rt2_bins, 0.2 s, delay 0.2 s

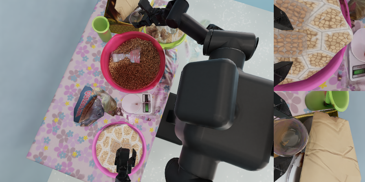R 438 -511 175, 70 -23 -67, -20 -97 13, 79. L 194 328 126, 8 -33 -94, -97 -25 0, 69. Camera 216 84 1027, 5 -14 -99, -94 -34 0

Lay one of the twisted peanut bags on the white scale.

0 125 130 136 128 128 128 101 129 128 129 128 128 127 152
